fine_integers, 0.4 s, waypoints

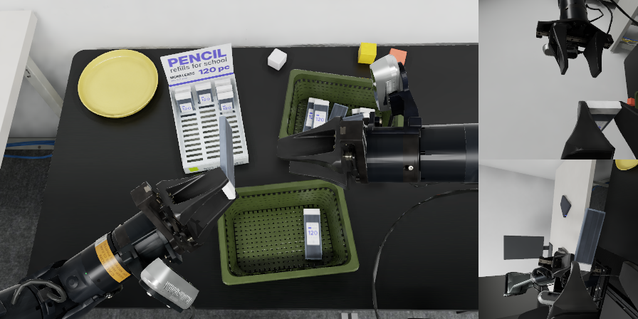R 204 -49 405, 16 94 -29, 7 -31 -95, 45. L 179 34 375, 51 -85 15, -13 -25 -96, 31. Camera -3 0 847, 42 2 -91, -2 -100 -4
20350,-4914,40537,-18744,435,-2057,4525,17887,3407,37543,-7208,17705,-22000,3118

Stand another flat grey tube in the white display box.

19420,-8646,27681,-24434,3085,-550,7464,29284,4735,31020,-17259,13118,-19913,2006
